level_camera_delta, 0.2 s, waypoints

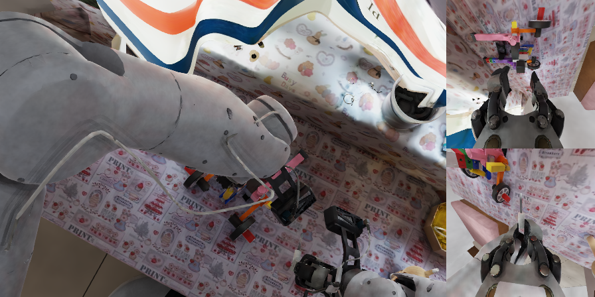R 137 928 -7, -45 85 26, 82 51 -27, 10. L 33 851 156, -1 100 0, -76 0 -65, 40. Camera 1030, 0 97 23, 100 0 0

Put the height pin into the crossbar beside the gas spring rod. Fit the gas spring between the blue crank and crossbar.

R500500500500500500490 L499505500500501499501
